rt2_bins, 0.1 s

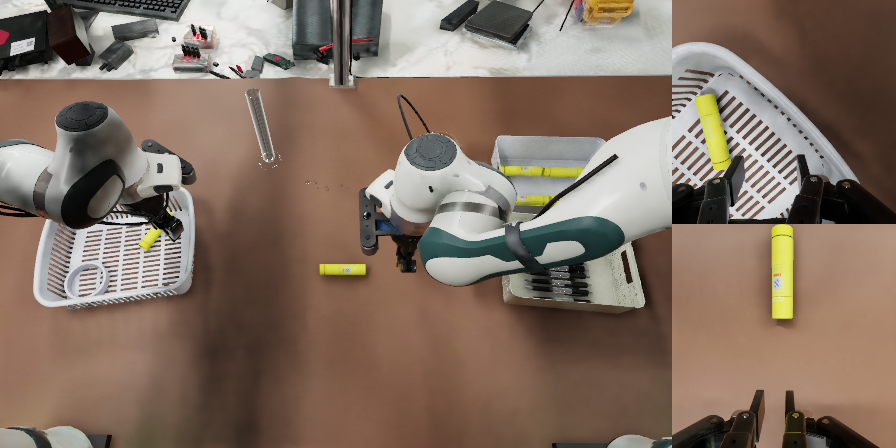R 393 -116 92, 0 0 -100, 100 0 0, 20. L 442 375 113, 0 1 -100, -55 -83 -1, 48. Camera 8 -1 937, 48 2 -88, 2 -100 -2

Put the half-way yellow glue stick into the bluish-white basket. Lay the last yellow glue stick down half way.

0 128 146 126 129 128 130 198 130 147 128 128 128 138 115
